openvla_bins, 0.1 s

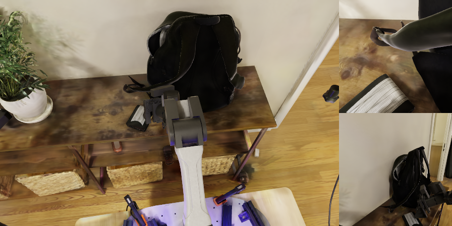R -74 6 1137, -53 -28 80, 85 -25 47, 70. Camera 999, 1 -54 -84

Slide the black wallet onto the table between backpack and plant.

128 130 131 127 128 128 240
